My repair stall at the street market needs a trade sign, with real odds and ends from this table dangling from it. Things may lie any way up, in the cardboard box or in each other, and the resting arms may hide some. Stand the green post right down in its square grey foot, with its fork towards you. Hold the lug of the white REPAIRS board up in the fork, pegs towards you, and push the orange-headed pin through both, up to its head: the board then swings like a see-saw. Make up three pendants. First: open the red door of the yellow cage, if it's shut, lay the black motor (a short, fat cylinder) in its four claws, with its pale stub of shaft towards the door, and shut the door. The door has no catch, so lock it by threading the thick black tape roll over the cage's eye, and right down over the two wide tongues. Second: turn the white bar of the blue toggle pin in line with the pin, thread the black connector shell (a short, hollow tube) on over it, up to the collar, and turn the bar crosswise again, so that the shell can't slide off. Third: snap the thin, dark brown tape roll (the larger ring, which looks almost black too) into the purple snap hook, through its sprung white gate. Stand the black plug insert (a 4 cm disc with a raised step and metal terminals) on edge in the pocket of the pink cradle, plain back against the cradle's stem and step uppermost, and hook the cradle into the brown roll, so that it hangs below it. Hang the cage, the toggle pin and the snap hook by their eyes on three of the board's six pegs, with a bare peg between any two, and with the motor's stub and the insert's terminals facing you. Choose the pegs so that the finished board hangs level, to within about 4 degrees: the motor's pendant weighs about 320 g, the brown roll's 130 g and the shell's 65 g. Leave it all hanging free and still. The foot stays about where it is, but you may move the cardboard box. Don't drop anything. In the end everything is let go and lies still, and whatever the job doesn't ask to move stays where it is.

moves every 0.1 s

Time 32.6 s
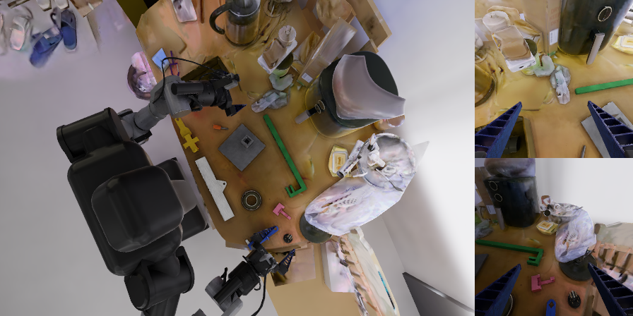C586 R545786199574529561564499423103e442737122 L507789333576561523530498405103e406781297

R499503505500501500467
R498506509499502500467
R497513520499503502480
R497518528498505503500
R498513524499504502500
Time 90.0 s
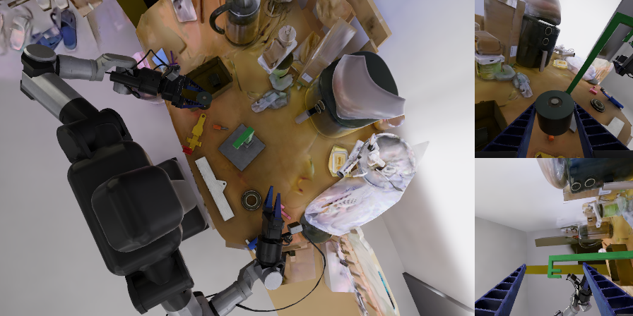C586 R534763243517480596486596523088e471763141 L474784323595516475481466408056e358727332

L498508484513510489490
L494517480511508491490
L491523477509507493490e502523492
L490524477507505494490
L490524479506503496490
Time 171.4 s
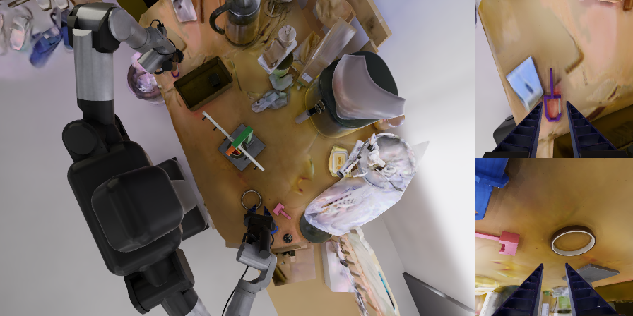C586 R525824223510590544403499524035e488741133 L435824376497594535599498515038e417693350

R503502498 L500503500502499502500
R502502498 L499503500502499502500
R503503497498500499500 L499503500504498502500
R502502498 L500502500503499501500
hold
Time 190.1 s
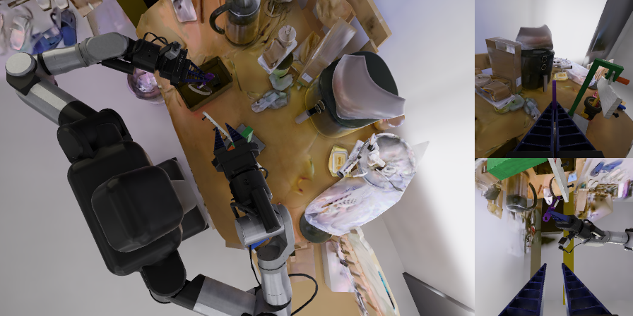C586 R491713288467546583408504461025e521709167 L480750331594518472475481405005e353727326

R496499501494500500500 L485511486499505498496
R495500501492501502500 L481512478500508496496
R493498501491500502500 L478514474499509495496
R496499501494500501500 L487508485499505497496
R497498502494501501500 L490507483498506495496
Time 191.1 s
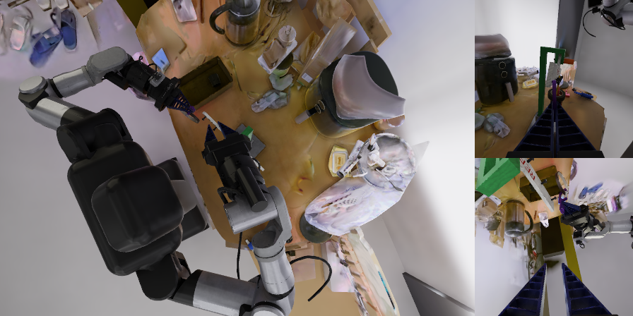C586 R486711289468567567406487467025e522694180 L466760307583498444444489418005e352744314

R498496501492503501500 L503505482497507491496
R497497500491504501500 L507504481498508489496
R497495501492504500500 L508504482498507490496
R498497500494503500500 L508503487498505492496
R498497500495503501500 L509503491498504494496
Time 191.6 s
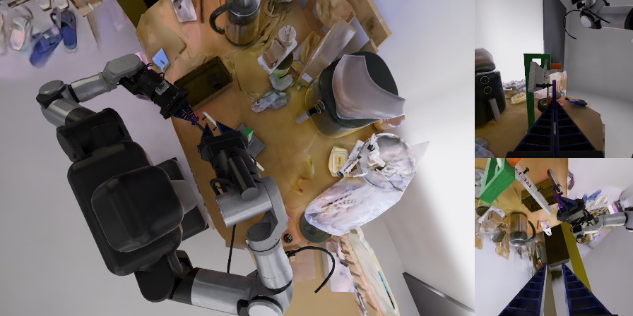C586 R484709288471575559405482475025e520688186 L469762299575484436434497425005e360754314

R499498500496503501500 L508502494498503495496
R499498500497502500500 L506502495498502496496
R499499500497501500500 L505502495498502497496
L503501496499501497496e505502504
R500499500498501501500 L504500497499501497496e505501505
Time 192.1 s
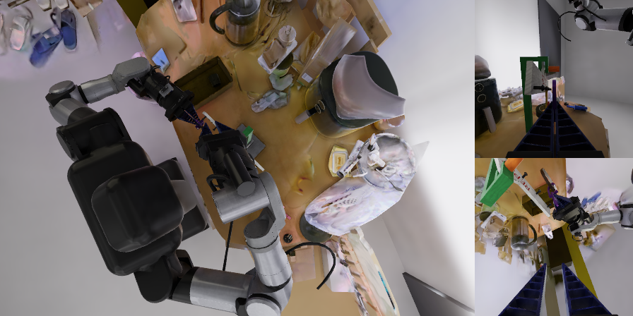C586 R484708288472578556404481478025e519685188 L472762297571477434432500427005e364758315

R500499500497502501500 L505502498499502498496
R500499500498502500500 L506501498499502497496
L503500498
hold
hold
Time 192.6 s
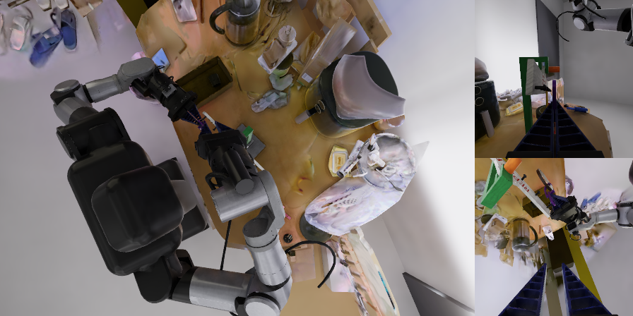C586 R484708288472579555404480481025e518684189 L473763296570475433431501428005e367760317

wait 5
L501499502
L503499504
L505499505
L505499506499500501496
L505500506
L505500506
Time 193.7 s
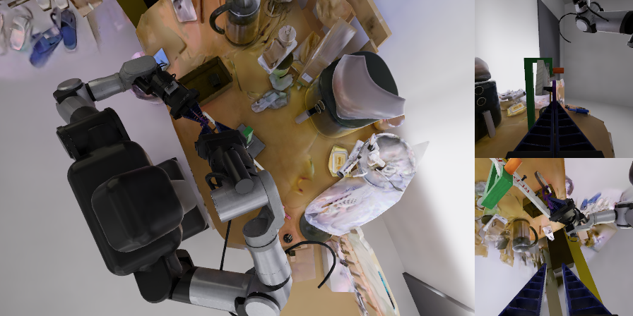C586 R484708288472579555404480481025e518684189 L476762299570474433431499428005e369760318

L505500506
L504500506e504496510
L504500505e503495510
L505501505
L506500504
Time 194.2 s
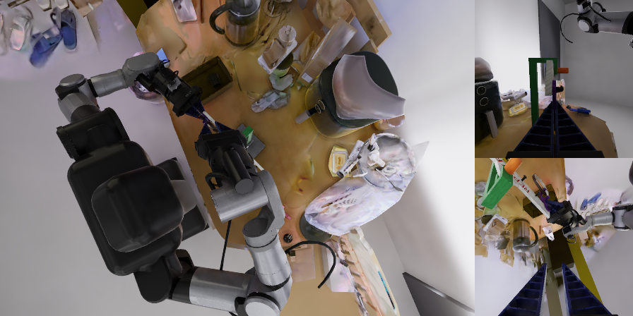C586 R484708288472579555404480481025e518684189 L478762301570474433430499428005e371760321

L506500504
L503502502
L500503501
L499506499
L498510497
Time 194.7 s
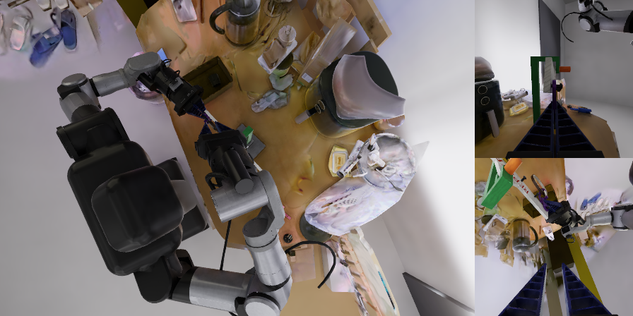C586 R484708288472579555404480481025e518684189 L478764301570474433431500428005e373760322

L499514496
L500514497
L501510498e502499504
L502508498e502498505
L502509499
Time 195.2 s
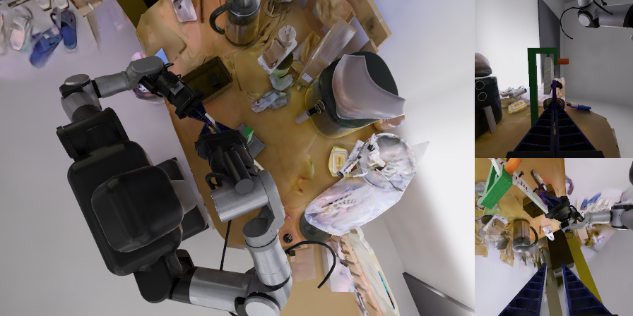C586 R484708288472579555404480481025e518684189 L478769300570474433430499428005e374761322

L502508499
L502506499
L501505499
L501505499
L502506499
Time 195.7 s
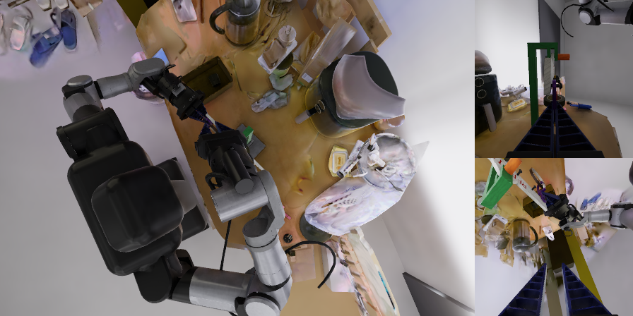C586 R484708288472579555404480481025e518684189 L479772299570474433431499428005e375762321

L502506499
L501503499e501497504
Le500496505
hold
hold
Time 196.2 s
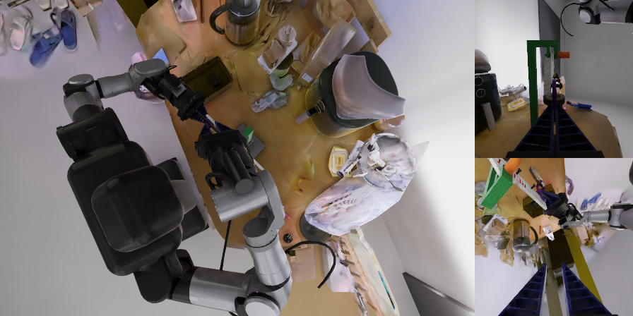C586 R484708288472579555404480481025e518684189 L479773299570474433431499428005e375762322

hold
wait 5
R502504497500499499529 L500500500501500500540
R504508494501498497529 L500500500500500500540
R508517487502495494517 L499501500500500500536
R510524481503493491500 L499501500500500500517
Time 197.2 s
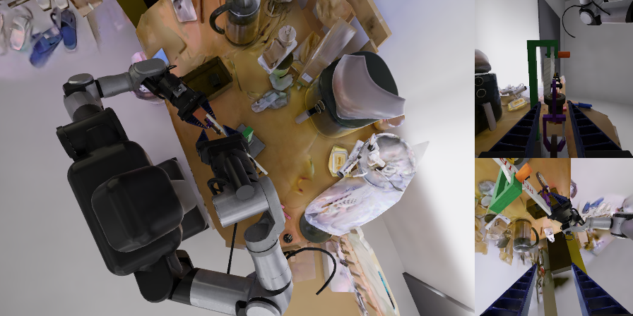C586 R486713284475580555404487476053e519686184 L480773299570475433431500428046e375762322

R508519485501495494500 L499501500500500500505
R507519485501494494500 L496502503
R510523481502493491500 L493503506
R512527478502493491500 L492503508
R505515487501495495500 L495502506e499494506
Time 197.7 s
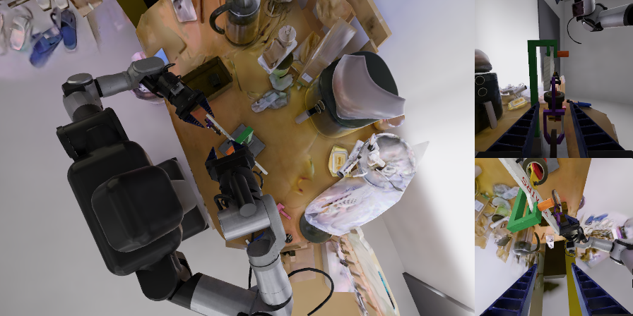C586 R492724275481581555406501465053e520692173 L477774301570474433431500428049e375761323

R506516487500495495500 L493504509501500501500e498491509
R509522483501493491500 L490508512502500502500
R512527479501493491500 L488508514502500502500
R510526479500492491500 L491509515505500504500
R511526479499492491500 L494510515507501505500
